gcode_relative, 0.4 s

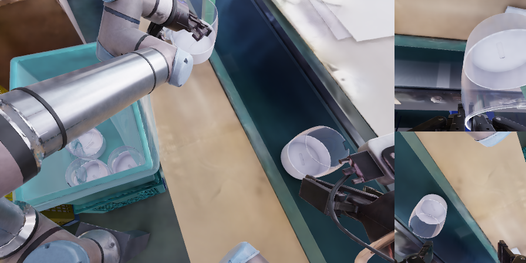R 256 -193 415, 48 -1 -88, -2 100 -2, 88. L 688 97 293, 51 -58 -63, 76 65 2, 8. Camera 150 31 740, 41 3 -91, 22 -97 6

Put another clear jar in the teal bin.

T1 G91 G1 X0.0 Y0.0 Z0.0 A0.0 B0.0 C0.0 S87.6
T2 G91 G1 X-39.0 Y133.7 Z21.4 A5.4 B0.0 C12.0 S0.0
